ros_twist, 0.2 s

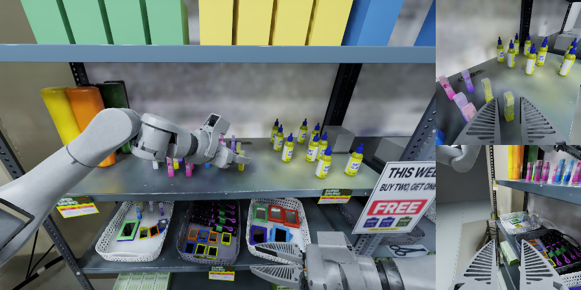R 330 -85 279, 35 87 -36, 93 -37 0, 50. L 578 -60 437, 60 -63 -50, -73 -69 0, 43. Base. Camera 54 23 749, 89 0 -45, 0 -100 0

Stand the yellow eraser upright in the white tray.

right_twist: {linear: {x: 0.000, y: 0.000, z: 0.000}, angular: {x: 0.00, y: 0.00, z: 0.00}}
right_gripper: {position: 0.050}
left_twist: {linear: {x: 0.002, y: 0.001, z: 0.001}, angular: {x: 0.00, y: 0.00, z: 0.00}}
left_gripper: {position: 0.038}
cmd_vel: {linear: {x: 0.000, y: 0.000}, angular: {z: 0.00}}
